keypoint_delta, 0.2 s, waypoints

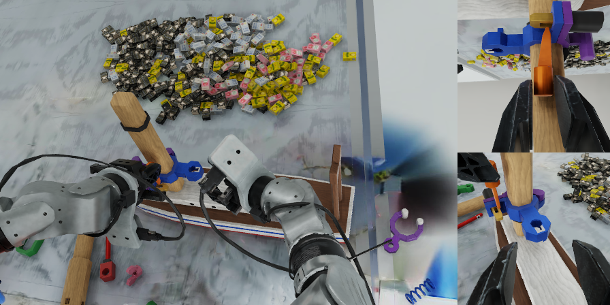R -153 593 379, -74 33 59, 63 0 78, 43. L -243 562 381, 14 69 71, -97 -4 23, 15. Camera 717, -17 81 56, 98 21 0

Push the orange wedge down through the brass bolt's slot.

R500500500497500496503500503 L500502500514502496486500503
